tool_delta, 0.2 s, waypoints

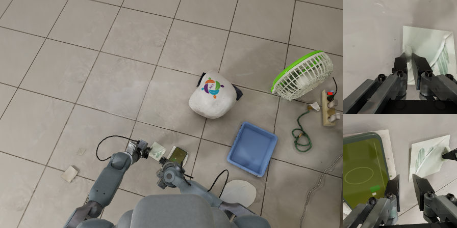R -61 1475 304, -16 86 48, -78 -41 47, 20. L -150 1502 369, 41 81 42, 85 -17 -51, 9. Camera 1518, -2 93 36, 100 2 0

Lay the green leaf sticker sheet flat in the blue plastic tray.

R492507500498498500501 L499501500500500500491
